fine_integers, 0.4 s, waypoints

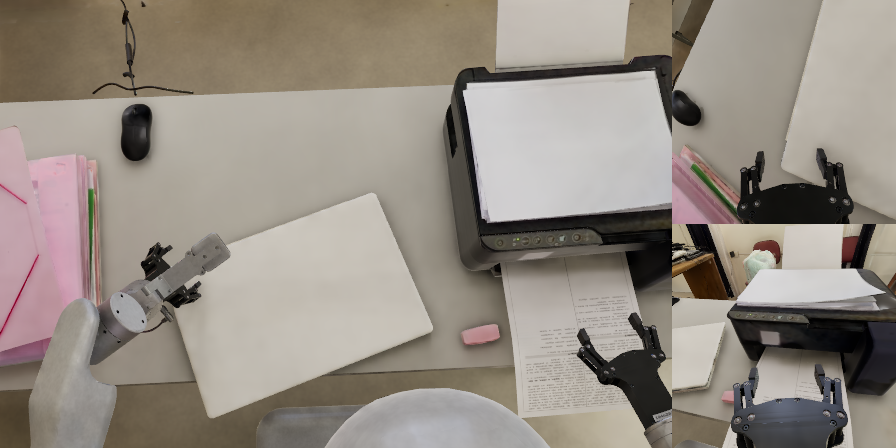R 246 -325 191, 92 25 -30, 25 -97 -3, 71. L 385 303 72, 52 -16 -84, -74 -58 -34, 67. Camera 103 60 1147, 31 -1 -95, -3 -100 0
24644,-32548,19060,-23881,-2849,-17417,7060,38538,30288,7207,-25676,13756,-8361,6651

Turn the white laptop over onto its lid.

24644,-32548,19060,-23881,-2849,-17417,7060,33139,32486,6975,-23886,14839,-9483,7060
